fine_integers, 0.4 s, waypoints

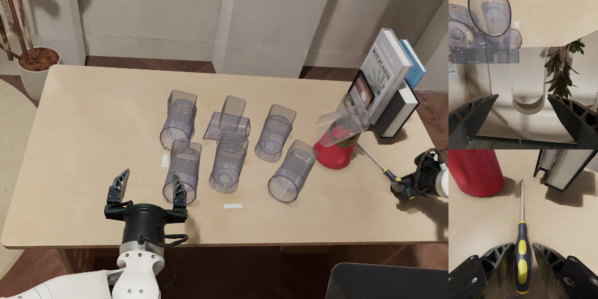R 606 -413 17, 55 20 -81, 52 -85 14, 39. L 420 249 201, 100 6 0, -6 100 1, 83. Camera -27 188 851, 63 -10 -77, 2 -99 14
60612,-41337,1688,-28291,-8639,-9544,3934,42037,24902,20146,-413,15718,501,8283

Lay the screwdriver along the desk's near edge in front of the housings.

60684,-41226,1646,-28397,-8473,-9572,0,42019,24920,20133,-337,15601,420,8390
